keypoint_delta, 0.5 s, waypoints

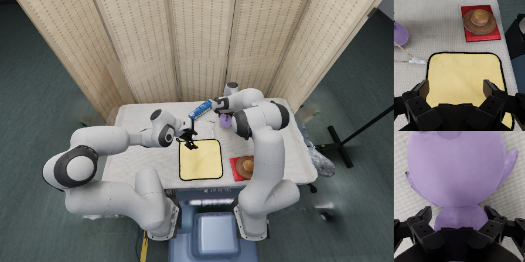R 200 1091 802, 0 100 -1, 94 0 -34, 85. L -16 942 525, 57 82 2, 3 0 -100, 85. Camera 1135, -1 85 53, 100 1 0

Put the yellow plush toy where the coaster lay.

R501499497496500502504500499 L500500499500500506500499497
